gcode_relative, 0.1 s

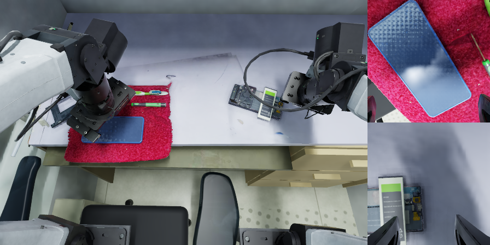R 344 -279 93, 44 -18 -88, -37 -93 0, 50. L 272 184 101, 8 14 -99, 85 -52 -1, 92. Camera 55 -3 569, 41 2 -91, 2 -100 -1

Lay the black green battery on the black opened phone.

T1 G91 G1 X0.0 Y0.0 Z0.0 A0.1 B-0.1 C-0.1 S51.2
